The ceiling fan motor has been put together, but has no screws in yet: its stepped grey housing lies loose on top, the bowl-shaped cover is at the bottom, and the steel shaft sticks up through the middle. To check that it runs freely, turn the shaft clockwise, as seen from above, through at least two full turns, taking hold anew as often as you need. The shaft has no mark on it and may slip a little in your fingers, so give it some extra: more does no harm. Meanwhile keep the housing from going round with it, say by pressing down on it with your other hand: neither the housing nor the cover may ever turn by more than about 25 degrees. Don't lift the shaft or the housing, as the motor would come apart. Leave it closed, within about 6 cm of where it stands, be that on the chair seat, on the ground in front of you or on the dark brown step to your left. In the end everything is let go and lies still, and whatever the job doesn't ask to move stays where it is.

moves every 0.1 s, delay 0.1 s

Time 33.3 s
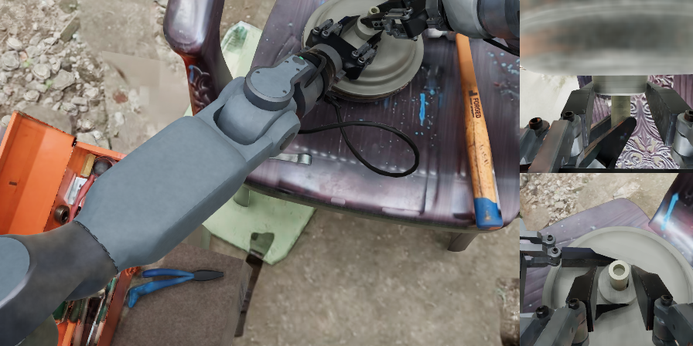C576 R530698359441572536568520570029e594606251 L531704358555551566423502563040e432632247

R501503498499500500471
R500502498499500500473
R500502498499504499484
R500502499498508498485
R500502498498512498485
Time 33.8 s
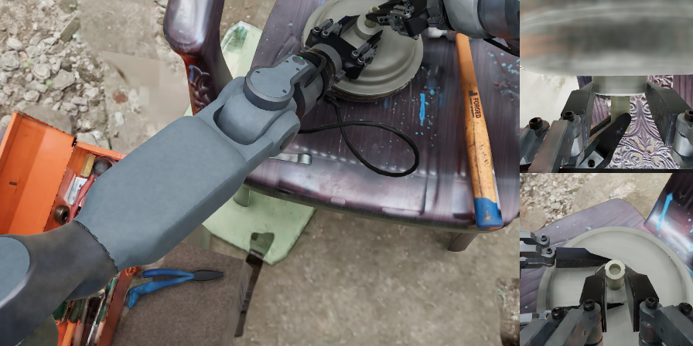C576 R530699359444573538571520567015e594606251 L531704358555551566422502563040e432632247

R499501497497516497485
R499501497497520496490
R499501497497522496490
R499501496497522497490
R499501496497523496490e496504501
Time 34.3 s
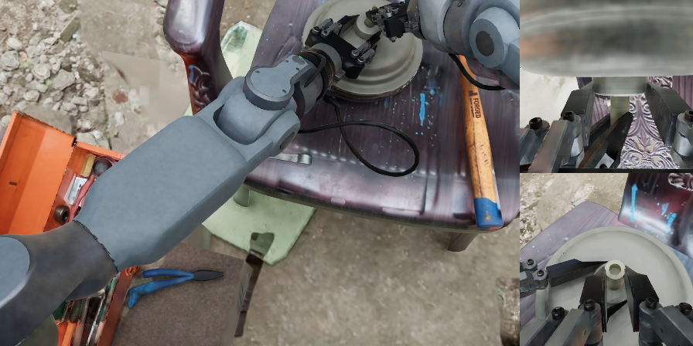C576 R531699360464578551591517538015e599607248 L531704358555551566422502563040e432632247

R499501497497523496490e490503505
R498502497497522496490
R499502498497523496490
R499502498496523496490
R499502498496523496490
